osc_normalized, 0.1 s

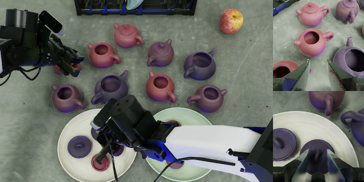R 293 77 34, 40 58 -71, 83 -56 1, 26. L 462 150 116, 51 -52 -68, -71 -71 1, 26. Camera -15 -3 724, 52 0 -85, 1 -100 1

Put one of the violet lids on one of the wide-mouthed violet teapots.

[0.000, 0.000, 0.000, 0.000, 0.000, 0.000, 0.49, 0.000, 0.000, 0.000, 0.000, 0.000, 0.000, 0.42]
